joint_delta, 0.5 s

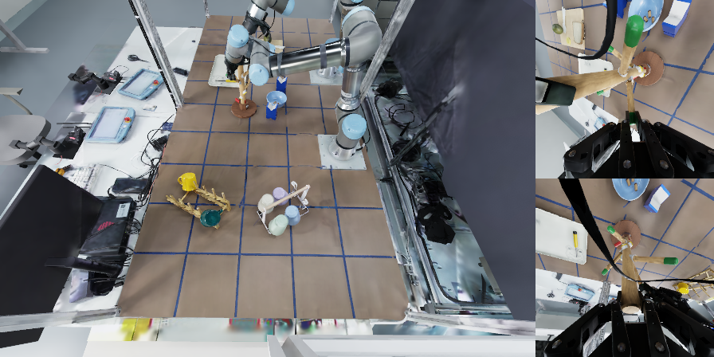R joints 115 -77 81 -124 -94 185, 595 33 383, 48 16 -86, -32 95 0, 35. L joints -91 -103 -91 -57 64 161, 647 109 304, 28 -44 -85, -18 85 -50, 14. Camera 447 1137 1015, -2 -49 -87, -100 -1 3

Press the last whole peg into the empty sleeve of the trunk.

R500500500500500500465 L496499492506501498486
